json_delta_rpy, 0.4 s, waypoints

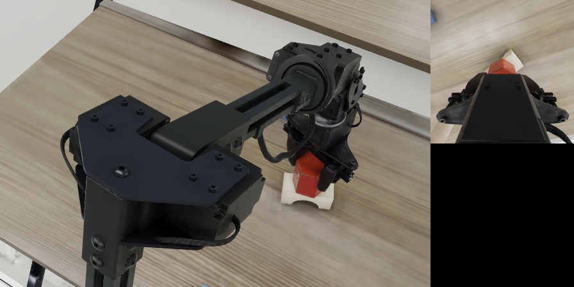R 353 -45 64, 0 0 -100, -36 -93 0, 37. Camera -23 -120 583, 54 29 -79, 48 -88 0

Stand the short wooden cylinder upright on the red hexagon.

{"arm": {"position": {"x": 0.0, "y": 0.5, "z": 0.5}, "rotation": {"roll": -0.3, "pitch": 0.1, "yaw": 0.0}, "grip": 1.00}}
